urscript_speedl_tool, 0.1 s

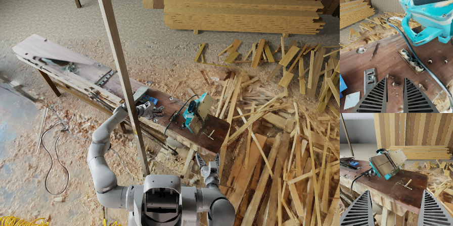R 253 1194 487, 4 39 92, 100 0 -4, 119. L -45 1320 863, 68 66 32, 41 1 -91, 38. Camera 1346, 1 83 55, 100 -2 0

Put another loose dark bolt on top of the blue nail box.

speedl(in_tool([0.000, 0.000, 0.000, 0.00, 0.00, 0.00]), a=5) # right
rq_move(2) # right
speedl(in_tool([-0.011, -0.005, 0.019, 0.00, 0.00, 0.00]), a=5) # left
rq_move(172) # left
